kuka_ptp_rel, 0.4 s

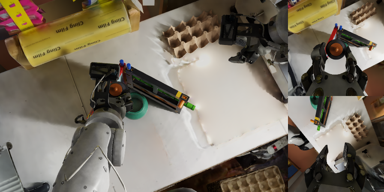R joints 78 -36 -62 -78 40 -50 75, 452 -366 286, 27 39 -88, 84 -54 1, 49. L joints 99 94 -123 -105 -88 7 -11, 480 -32 248, 64 -32 -70, -45 -89 0, 58. Camera 200 2 1063, 28 -12 -95, -39 -92 0

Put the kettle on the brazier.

R: GRIP(50.0)
L: PTP_REL {A1 1.22, A2 1.28, A3 -1.43, A4 1.26, A5 0.68, A6 -1.30, A7 0.10}
L: GRIP(42.3)
